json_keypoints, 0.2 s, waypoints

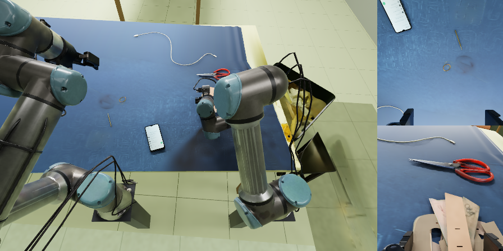R 587 -100 16, 75 -18 -63, -7 -98 20, 87. L 377 403 426, 50 -2 -87, 0 100 -2, 88. Camera -178 38 921, 53 -1 -85, 0 -100 1
{"right": {"points": [496.4, -78.2, 92.0, 590.5, -47.6, 5.5, 582.7, -152.7, 26.5]}, "left": {"points": [316.9, 405.2, 530.3, 376.9, 456.4, 425.2, 376.9, 348.9, 427.8]}}

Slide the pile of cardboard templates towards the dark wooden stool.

{"right": {"points": [493.9, -97.3, 92.6, 588.9, -68.4, 6.4, 579.2, -173.4, 27.6]}}
